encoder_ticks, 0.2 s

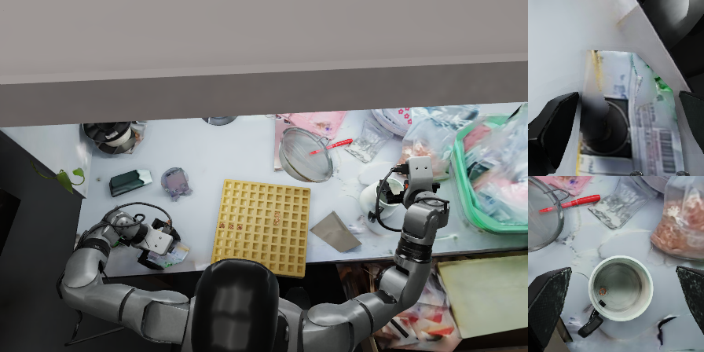R joints -42 -57 -7 13 9 76 51, 361 -321 168, 68 14 -72, 19 -98 -1, 82. L joints -23 80 -52 20 -19 -40 -68, 163 228 13, -20 -54 -82, -94 33 1, 81. Camera -9 -23 1015, 38 3 -92, 10 -99 1
1568,1396,1966,2194,2153,2912,2629,82,1784,2963,1455,2272,1829,1594,1269,81

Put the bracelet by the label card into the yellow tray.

1568,1396,1966,2194,2153,2912,2629,82,1781,2997,1458,2238,1792,1626,1267,82
